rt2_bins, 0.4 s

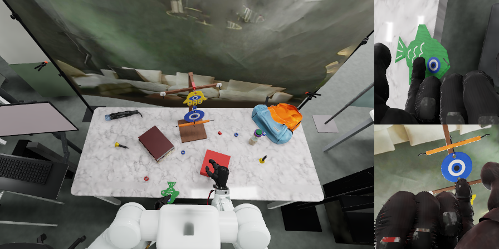R 323 -107 221, 61 73 -31, -76 43 -49, 23, tips -22 -149 180, -17 -171 174, -14 -128 91, -2 -131 77, 6 -133 70. L 166 121 51, 82 -55 -13, 2 25 -97, 36, tips -39 140 197, -20 176 195, -29 126 96, -17 127 82, -2 122 75. Camera -26 -5 1291, 49 2 -87, 1 -100 -1

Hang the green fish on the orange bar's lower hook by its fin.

0 128 128 128 128 128 128 185 128 128 128 128 128 128 128 128 128 128 128 128 128 128 128 107 139 127 94 126 171 151 128 128 128 128 128 128 128 128 128 128 128 128 128 128 128
